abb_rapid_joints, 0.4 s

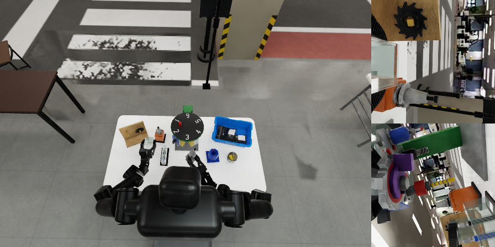R joints -14 -50 75 -108 143 36 34, 379 -57 209, 87 48 -2, -46 85 26, 32. L joints -11 44 -52 -84 44 -24 31, 529 258 121, 98 -3 -18, -3 -100 1, 62. Camera -106 -16 1473, 51 0 -86, 2 -100 1
T_ROB_R: MoveAbsJ [-13.6,-49.9,75.1,-108.0,142.9,36.4,33.6], vmax, fine, tool0;
T_ROB_R: g_MoveTo 31.8;
T_ROB_L: MoveAbsJ [-11.4,43.6,-51.9,-83.7,43.7,-24.0,31.4], vmax, fine, tool0;
T_ROB_L: g_MoveTo 62.3;

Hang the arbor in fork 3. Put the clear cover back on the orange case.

T_ROB_R: MoveAbsJ [-18.3,-48.8,72.5,-102.2,150.1,30.2,22.0], vmax, fine, tool0;
T_ROB_R: g_MoveTo 17.7;
T_ROB_L: g_MoveTo 55.1;
